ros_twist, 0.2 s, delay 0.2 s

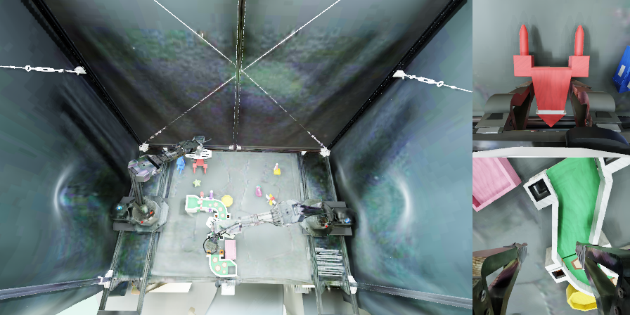R -64 44 60, 13 -9 -99, 45 89 -2, 49. L 329 213 39, 7 0 -100, 0 100 0, 41. Camera -234 9 1226, 45 -1 -90, 2 -100 2

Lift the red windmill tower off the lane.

right_twist: {linear: {x: -0.002, y: -0.002, z: 0.000}, angular: {x: 0.00, y: -0.03, z: 0.00}}
right_gripper: {position: 0.050}
left_twist: {linear: {x: 0.002, y: 0.000, z: -0.032}, angular: {x: 0.00, y: 0.00, z: 0.00}}
left_gripper: {position: 0.000}
